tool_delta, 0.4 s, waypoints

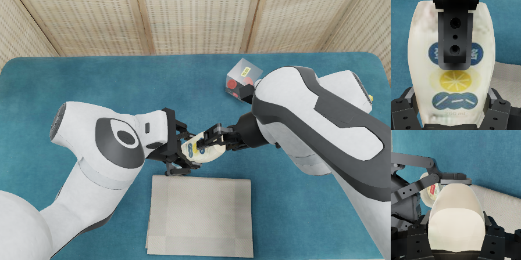R 39 619 210, -70 71 -6, 71 71 6, 43. L 3 660 209, 71 71 6, 9 0 -100, 58. Camera 863, 1 93 38, 100 -1 0

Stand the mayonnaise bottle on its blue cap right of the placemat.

R501508496500501500460 L501501468499500501527
